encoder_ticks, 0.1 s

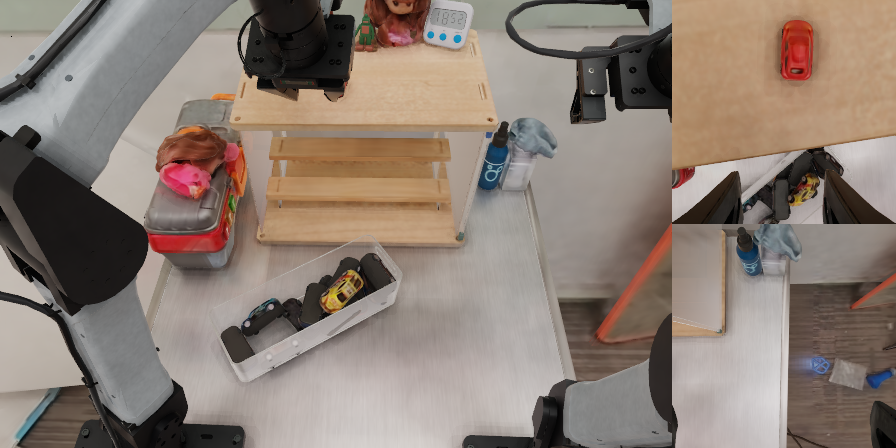R joints -12 77 99 -85 -5 -11, 271 -271 319, 47 0 -88, 1 -100 1, 98. L joints -33 98 118 -87 -8 -26, 317 53 307, 41 -9 -91, -11 -99 5, 42. Camera -158 1 661, 62 4 -78, 4 -100 -2
1911,2919,3174,1080,1987,1919,98,1672,3164,3388,1063,1952,1755,42

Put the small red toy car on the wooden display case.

done
